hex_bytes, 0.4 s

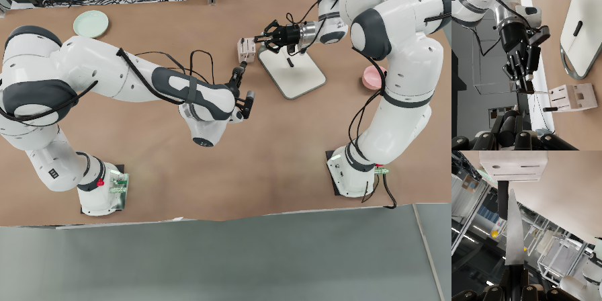R 131 860 796, -99 11 -6, 11 54 -84, 15. L 59 804 607, 38 16 91, -9 99 -14, 16. Camera 1078, 0 94 33, 100 0 0

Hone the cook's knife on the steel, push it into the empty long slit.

8077FB811806800806FEA7FB8097F87F27F47FFFFE
